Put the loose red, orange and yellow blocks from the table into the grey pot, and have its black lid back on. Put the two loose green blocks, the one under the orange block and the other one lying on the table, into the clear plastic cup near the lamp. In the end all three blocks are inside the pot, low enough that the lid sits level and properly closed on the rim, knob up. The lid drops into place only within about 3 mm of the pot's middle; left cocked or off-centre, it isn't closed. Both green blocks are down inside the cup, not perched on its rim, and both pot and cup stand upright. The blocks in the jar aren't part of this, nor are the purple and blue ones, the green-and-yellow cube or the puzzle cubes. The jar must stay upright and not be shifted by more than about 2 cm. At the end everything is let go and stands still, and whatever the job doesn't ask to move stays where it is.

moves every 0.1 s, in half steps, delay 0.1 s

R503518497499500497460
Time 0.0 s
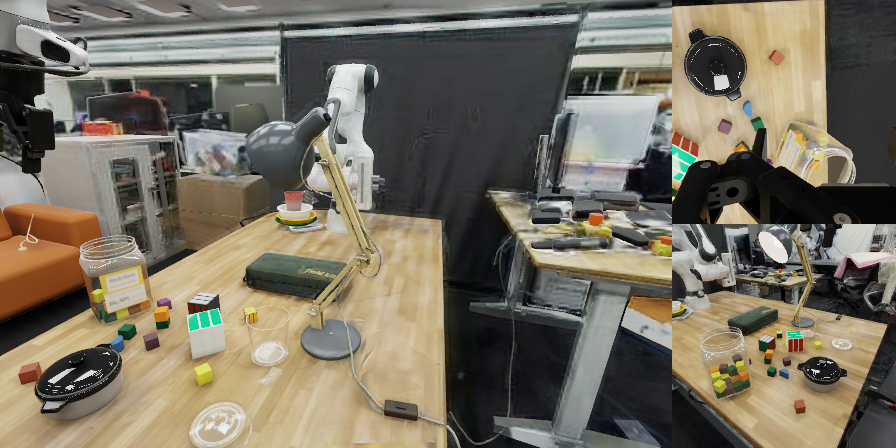C518 R372521379470595506411470536088e372433259

R506534496499502496460
R512562491498502493462
R518584491500504489473
R519588490498504489483
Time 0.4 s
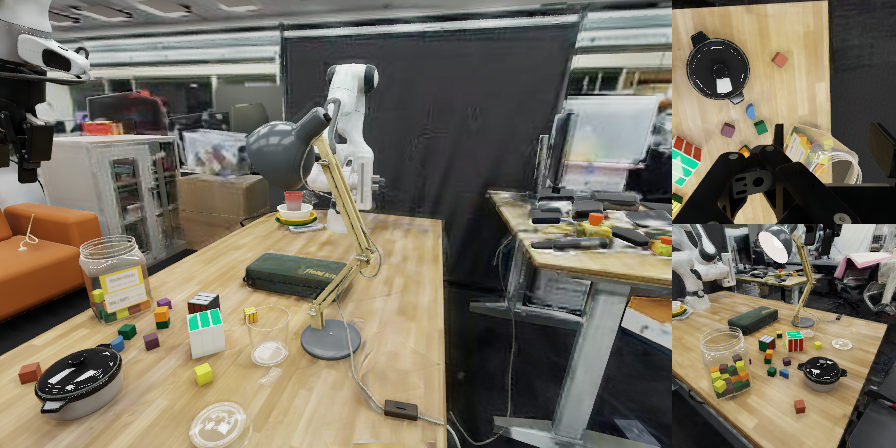C518 R373527378471596505412472537054e373433261

R521592488498504487494
R523594489499504485500
R526596488499504485500
R522574491498504487500
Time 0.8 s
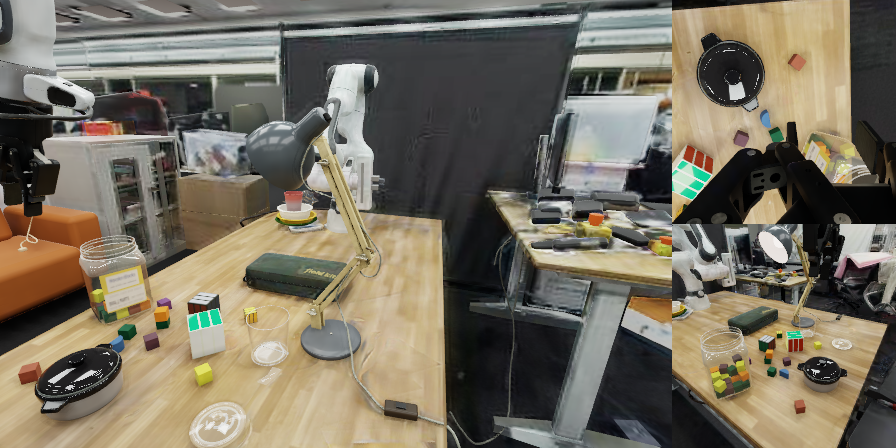C518 R374539377475597504411475539048e373432263

R522576491498504487500
R524578492499506485500
R527590490499506485500
R522574491498506487500
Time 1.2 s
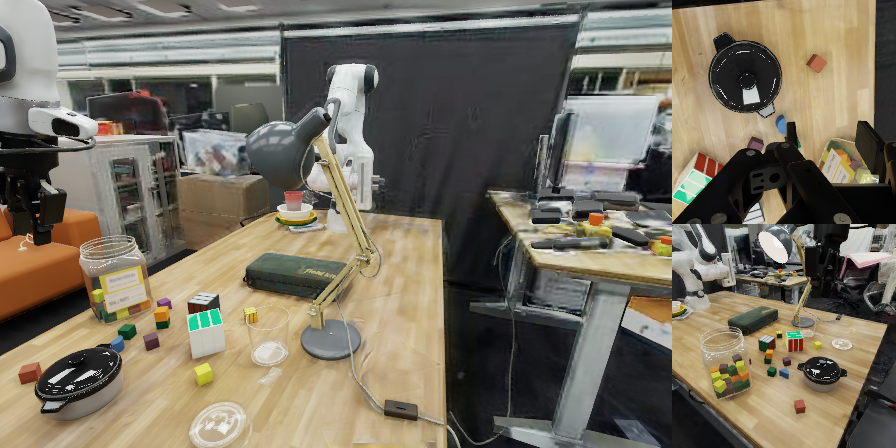C518 R377550375480598503411480540048e373432268

R520576490498506487500
R522580491498506487500
R524590492499506485500
R520574492498506487500
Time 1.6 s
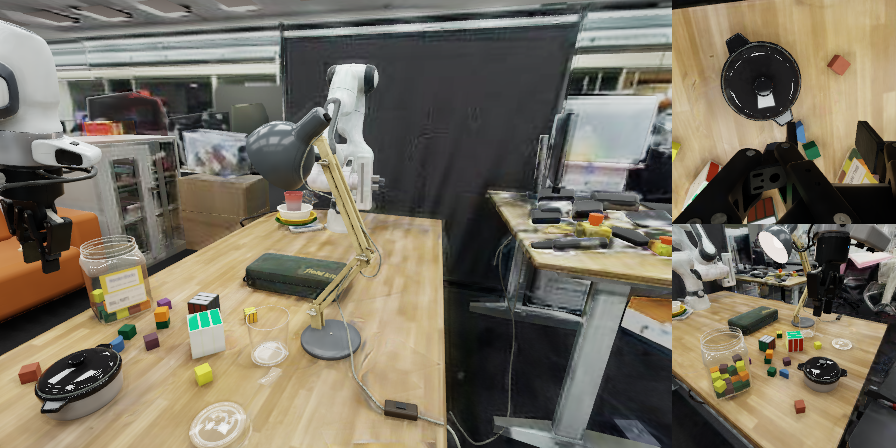C518 R379562373485599503410485542048e374432274

R520578492498506487500
R520580492498506487500
R522590491498506487500
R517574493500506489500
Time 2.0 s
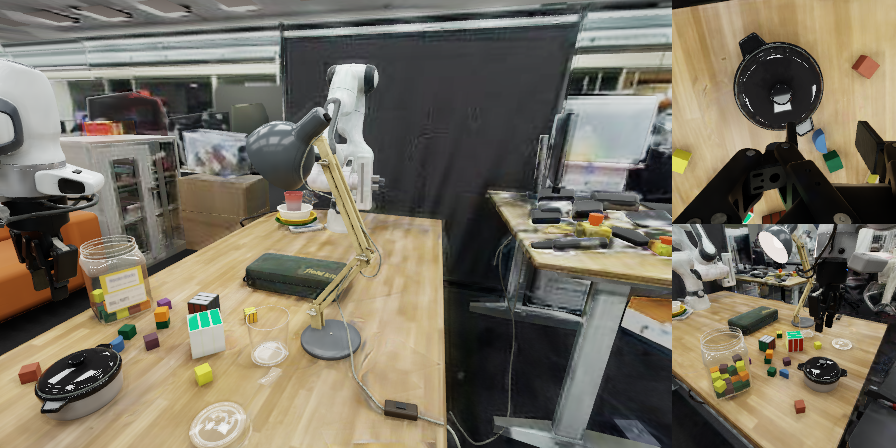C518 R382573372490600502411490544048e376432283

R515578493499506491500
R515574495499506491500
R515574495500506489500
R513568494499504491500
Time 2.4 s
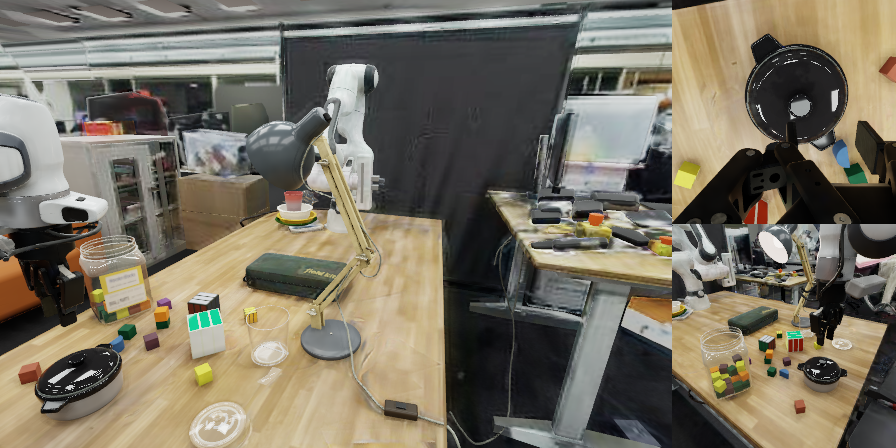C518 R385586370496600500411496545048e380434294

R508552496500504494500
R506542500
R509534503
R509528503501504496500
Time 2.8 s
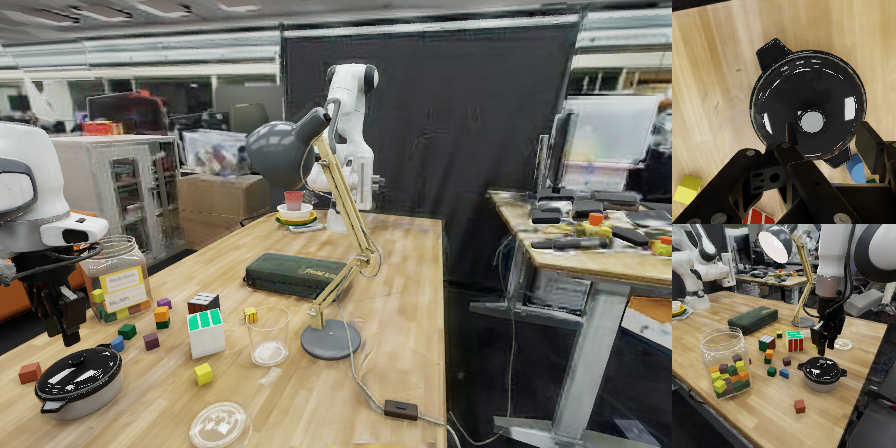C518 R385593369498600499411498546048e383436301

R509526505
R506524506
R504522508
R501522509
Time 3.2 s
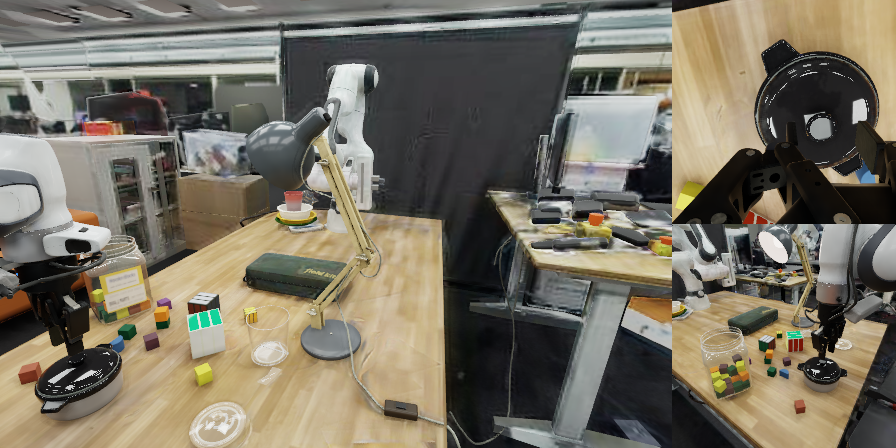C518 R386596368499600499412499547048e385438305

R501520509501502496500
R501516509
R501510509
R499504510
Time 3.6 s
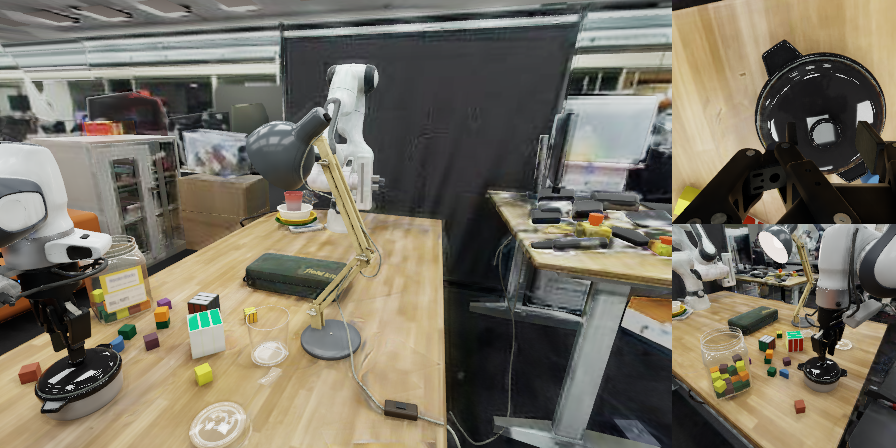C518 R386599368499600499412500547048e385439308

R501502509
R501500509
R501500509
R500500506
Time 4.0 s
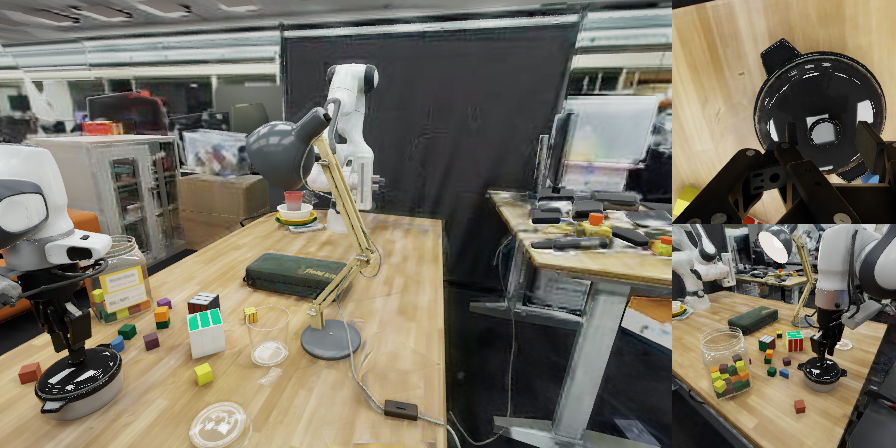C518 R386599368500600499412500547048e385439308

R501500504
hold
hold
hold
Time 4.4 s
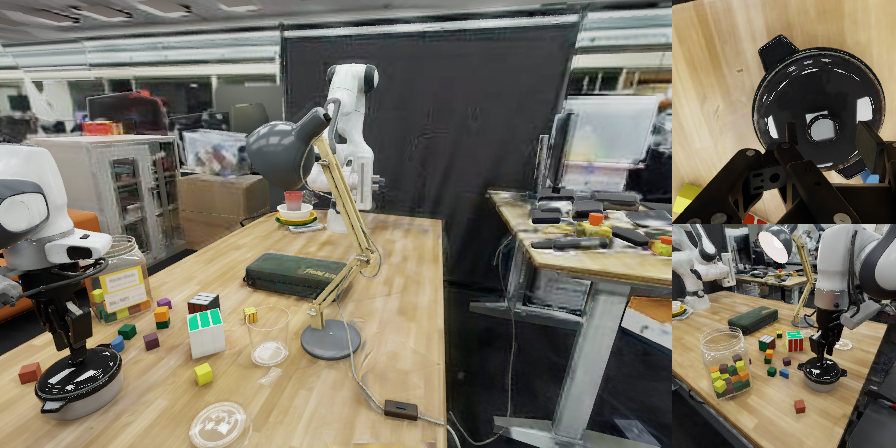C518 R386599369500600500412500547048e385440309

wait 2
R501502504
R502504507
R502514507
R502522505
R499530502
R499534502
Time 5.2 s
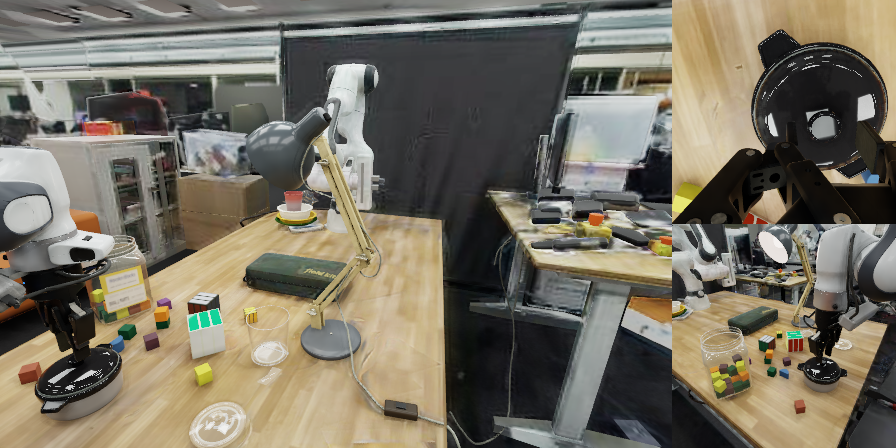C518 R387601370501600500412500547048e386440310

R499526502
R499516502
R499508502
hold
